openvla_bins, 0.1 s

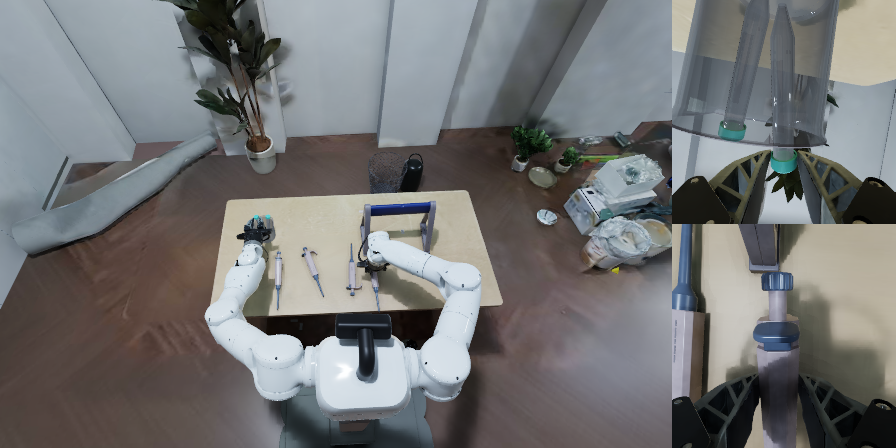R 157 200 1474, 1 45 89, 100 -8 3, 26. L -345 -25 1526, -8 -71 70, -98 19 8, 21. Camera 1381, -1 -55 -83

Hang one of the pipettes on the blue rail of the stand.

128 130 129 128 128 128 0 128 128 128 127 128 128 110
